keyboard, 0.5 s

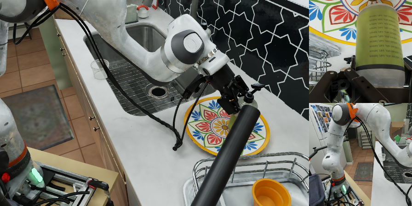R 283 529 550, 63 65 -42, 54 3 84, 67. Camera 884, 0 67 74, 100 0 0

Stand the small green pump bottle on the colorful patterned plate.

> d1 z21
